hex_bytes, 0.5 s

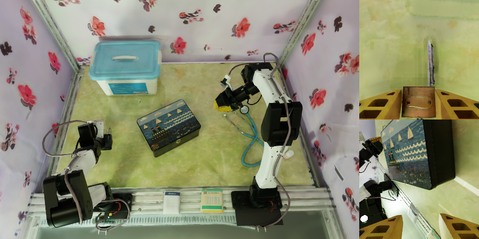R 161 788 501, -77 61 -20, 58 79 20, 34. L -349 929 424, -6 78 62, 100 0 10, 29. Camera 960, 0 87 49, 100 0 0

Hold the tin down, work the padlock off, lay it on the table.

800800800800800800A5079F7A88468057CF7D4FFF
